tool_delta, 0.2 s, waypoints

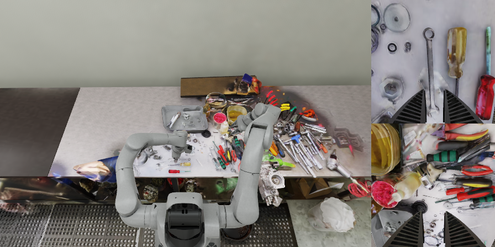R 298 1212 709, -34 92 17, 4 19 -98, 36. L -97 1407 582, -15 99 -3, -1 -3 -100, 30. Camera 1429, -1 84 53, 100 2 0

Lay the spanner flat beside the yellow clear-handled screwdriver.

R500500500500500500501 L500497476502501499501
